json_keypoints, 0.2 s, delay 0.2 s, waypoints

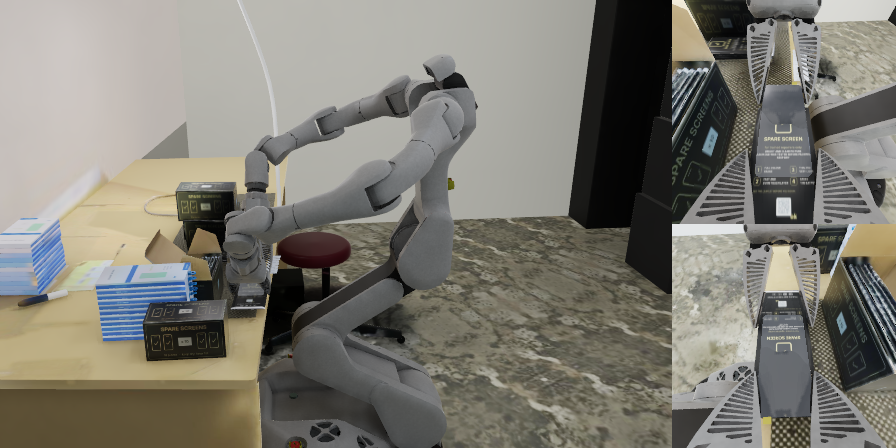R 255 55 45, 4 59 -80, 100 -6 0, 69. L 259 161 40, -2 -65 -76, -100 3 0, 84. Base. Camera 148 1792 823, -7 -94 -34, -100 8 0
{"right": {"points": [250.3, -16.3, 141.2, 210.4, 57.6, 44.6, 299.2, 52.0, 44.6]}, "left": {"points": [261.3, 238.7, 131.2, 207.1, 162.4, 39.8, 311.5, 159.2, 40.2]}, "base": [0.0, 0.0, 0.000]}

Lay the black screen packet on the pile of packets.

{"right": {"points": [249.4, -13.1, 141.4, 212.0, 60.8, 44.6, 297.7, 54.8, 45.0]}, "left": {"points": [260.6, 240.0, 130.3, 209.8, 163.2, 38.8, 309.0, 160.4, 39.9]}}
